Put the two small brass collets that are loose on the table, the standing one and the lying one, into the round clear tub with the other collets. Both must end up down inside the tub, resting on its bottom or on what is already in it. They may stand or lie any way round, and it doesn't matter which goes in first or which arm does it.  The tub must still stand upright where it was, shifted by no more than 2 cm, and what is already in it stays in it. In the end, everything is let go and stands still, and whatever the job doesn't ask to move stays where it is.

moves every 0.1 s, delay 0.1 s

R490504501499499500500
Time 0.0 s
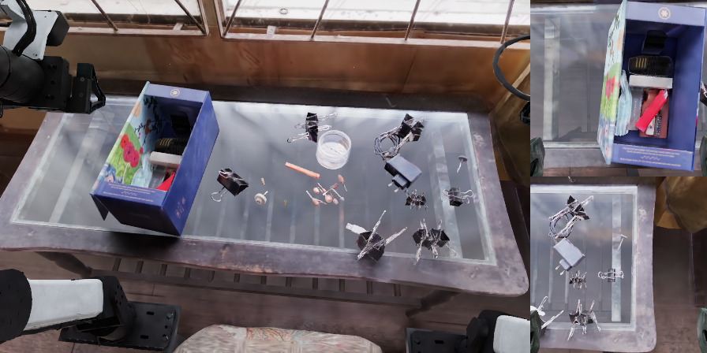C560 R600609328503587549600500492098 L425610345505588547599500489098

R480508501498499500500
R468513502496498500500
R463514501496499500500
R473509500497502499500
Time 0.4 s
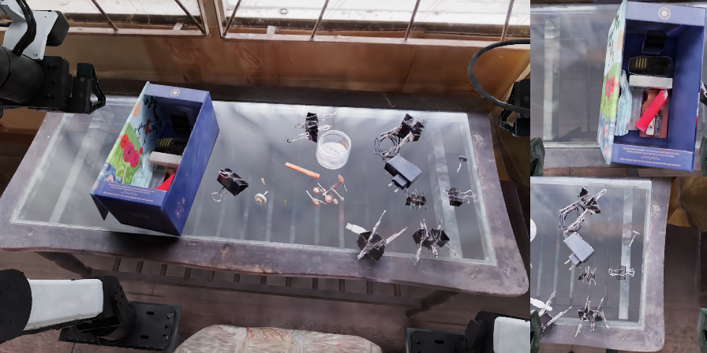C560 R592612329501589546600501498098 L425610345505588547599500489098

R474510500497503499460
R472511501497503499460
R466515501495502499460
R465517502494502499461
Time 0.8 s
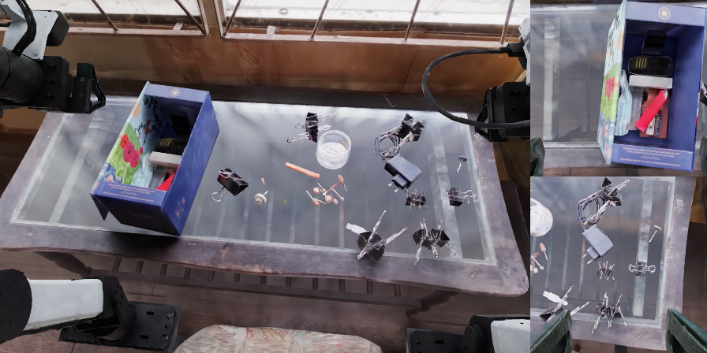C560 R581616330499591542600500501055 L425610345505588547599500489098

R465518503493502498470
R465520503492502498489
R464520503492502498500
R464519503493502498500
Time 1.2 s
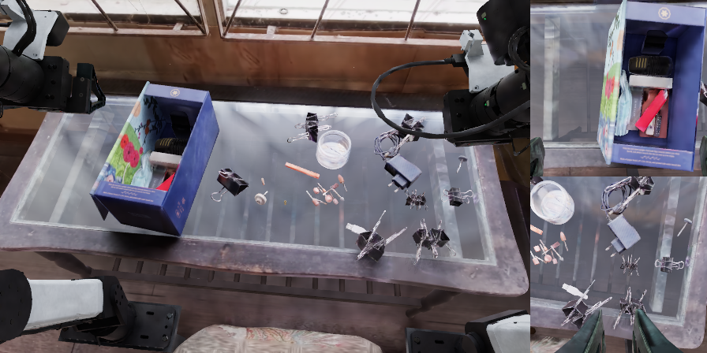C560 R567621330498593536600500505021 L425610345505588547599500489098

R464516503493502498500
R463514503494501498500
R462512504494501499500
R463513502494500498500
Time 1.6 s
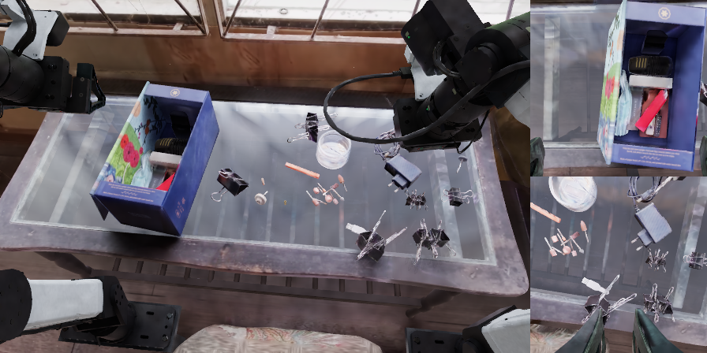C560 R554628332498596528600499508021 L425610345505588547599500489098

R463514502493500498500
R462515500493500498500
R462515500492500498500
R462515499492499498500
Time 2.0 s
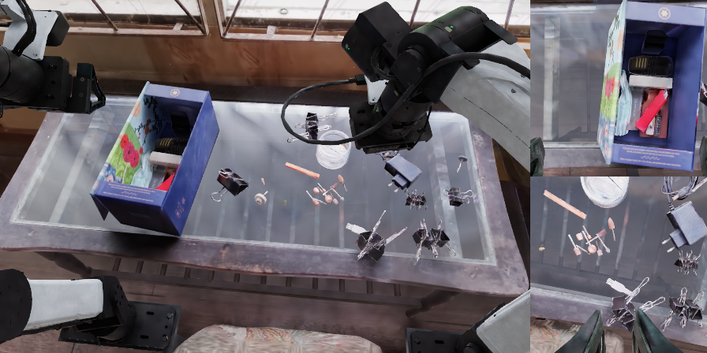C560 R538633334498598521599499511021 L425610345505588547599500489098

R461515498491499498500
R462516496491499498500
R463520495490498498500
R465523494490498498500
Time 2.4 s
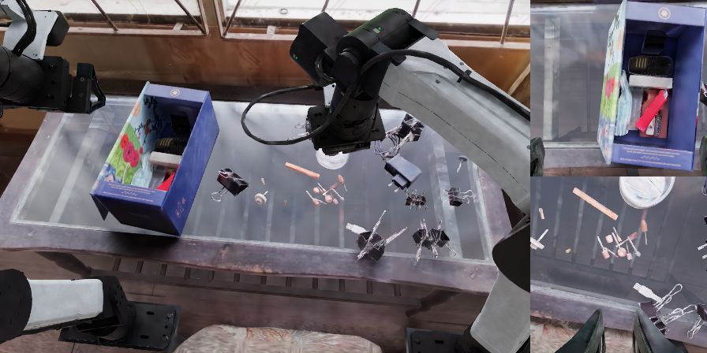C560 R526638336498599516599500514021 L425610345505588547599500489098

R466525494490498498500
R469529494490498498500
R472533493491498498500
R475535493491498498500
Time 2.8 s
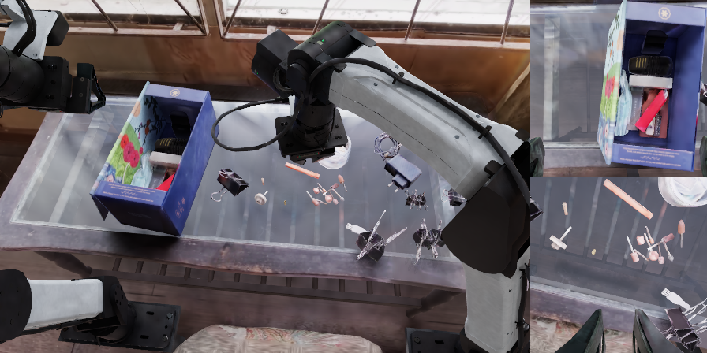C560 R515646336498600508598500517021 L425610345505588547599500489098

R478537495493498498500
R481536497494499499500
R485532497495499500500
R492524496496499499500
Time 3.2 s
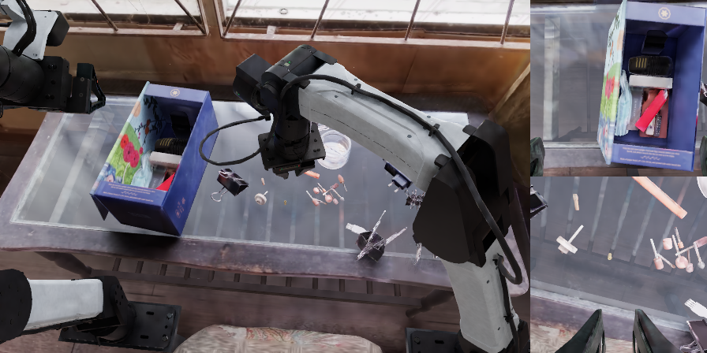C560 R508657336499600503598500519021 L425610345505588547599500489098

R495523494496500498500
R497523493497500498500
R498524492496500498500
R499522493496499497500
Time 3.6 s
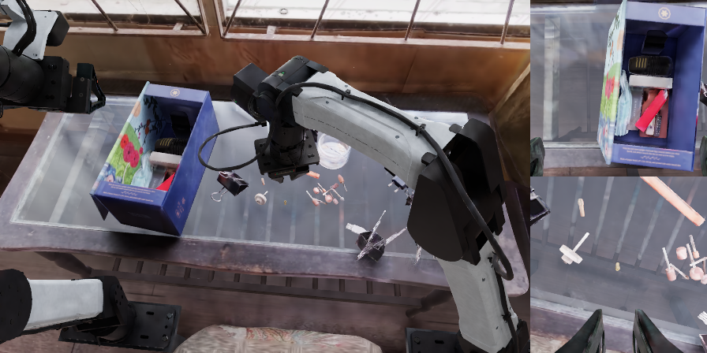C560 R507663336498600502598501519021 L425610345505588547599500489098

R498518494497500498500
R499517494497500498500
R500518493497500497500
R500517492497499497500
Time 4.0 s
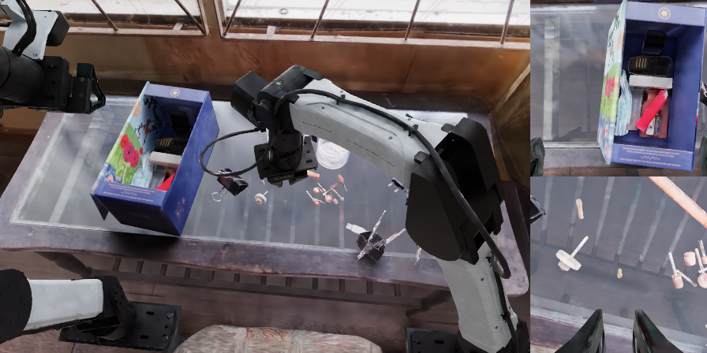C560 R506666337498600502598502519021 L425610345505588547599500489098

R500517492497499497500
R501515492497499497500
R502512492497500497500
R502509493497500497500
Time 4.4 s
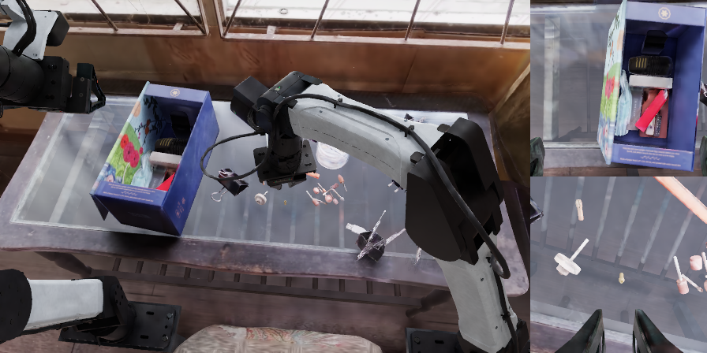C560 R505668337497600502598502520021 L425610345505588547599500489098

R502508492496500497500
R502508492496500497500
R502508492496500496500
R503507492497500497500
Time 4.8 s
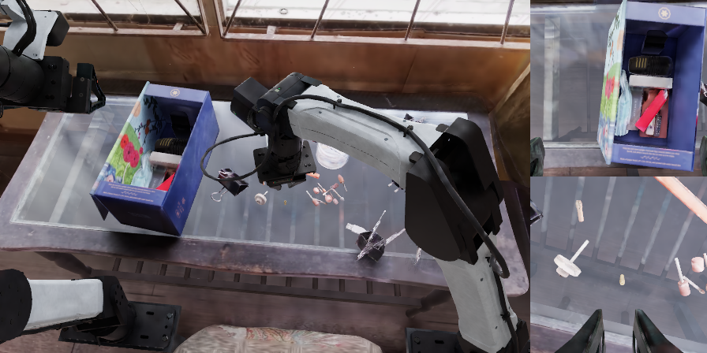C560 R505669336498600502598502519021 L425610345505588547599500489098

R503504494497500497500
R502500496
R502499498
hold
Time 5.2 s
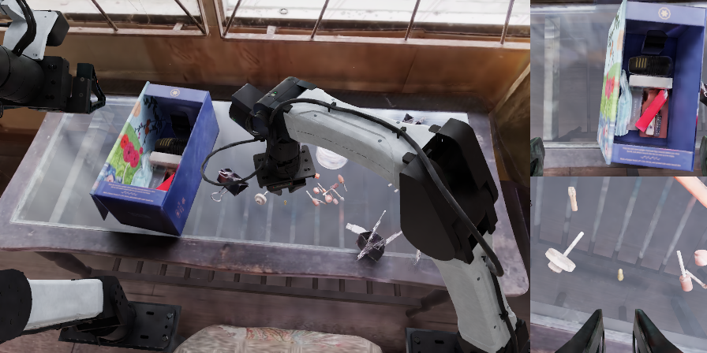C560 R506671334500600499598500520021 L425610345505588547599500489098

R499498501
R498498502
R498499502
hold
